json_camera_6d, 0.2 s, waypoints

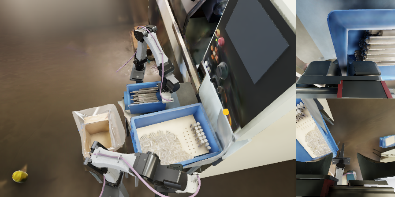R 76 356 855, 45 53 72, -12 83 -54, 87. L 94 -37 1413, -5 66 75, -99 8 -13, 11. Camera 1223, 0 -53 -85
{"right": {"position": [0.076, 0.356, 0.855], "rotation": [0.883, -0.159, -0.442, -0.119, 0.834, -0.538], "gripper": 0.087}, "left": {"position": [0.094, -0.037, 1.413], "rotation": [0.140, 0.748, -0.649, -0.989, 0.075, -0.126], "gripper": 0.011}}

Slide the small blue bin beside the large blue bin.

{"right": {"position": [0.076, 0.355, 0.855], "rotation": [0.882, -0.160, -0.442, -0.119, 0.834, -0.538], "gripper": 0.087}, "left": {"position": [0.120, -0.049, 1.411], "rotation": [0.012, 0.775, -0.632, -1.000, 0.013, -0.004], "gripper": 0.000}}
